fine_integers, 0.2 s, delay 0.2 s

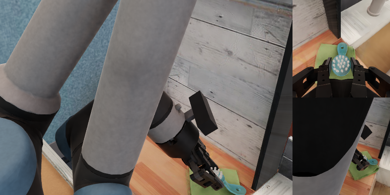R 371 -70 56, 48 -37 -79, -61 -79 0, 37. Camera -38 -342 538, 55 64 -54, 76 -65 0
37082,-7048,5634,26430,-9028,8945,3746

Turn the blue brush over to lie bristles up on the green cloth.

35825,-6051,2854,27354,-9352,7267,591
